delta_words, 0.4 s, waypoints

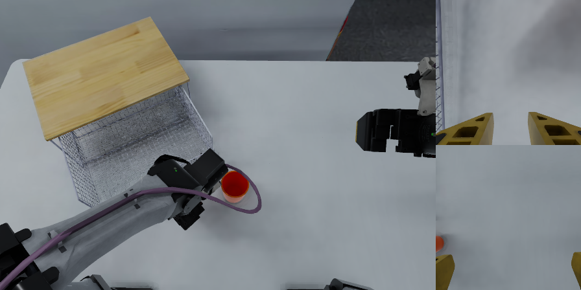R 300 407 224, 2 87 50, 100 0 -4, 94. L -92 661 164, -13 98 15, 67 20 -72, 27. Camera 730, 0 90 45, 100 1 0

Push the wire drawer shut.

R right 0 L left 40 down 6 away 48 tipaway 8 cw 10 tipleft 4 open 1
